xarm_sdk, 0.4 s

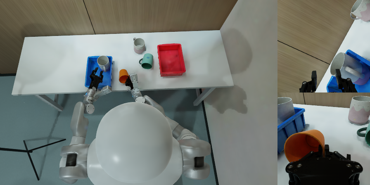R 546 43 59, 90 29 -33, 30 -95 -2, 4. L 538 233 168, 97 -24 0, -13 -53 -84, 37. Camera -7 -14 1184, 36 -1 -93, -2 -100 0
right.set_servo_cartesian([545.5, 43.3, 59.4, -176.6, -70.6, 14.5])
right.set_gripper_position(48)
left.set_servo_cartesian([538.3, 233.4, 167.8, -89.7, -33.3, -104.0])
left.set_gripper_position(444)

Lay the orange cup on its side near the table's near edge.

right.set_servo_cartesian([542.9, 43.4, 42.6, -176.6, -70.2, 14.4])
right.set_gripper_position(0)
left.set_servo_cartesian([538.3, 233.5, 167.9, -89.6, -33.3, -104.0])
left.set_gripper_position(446)
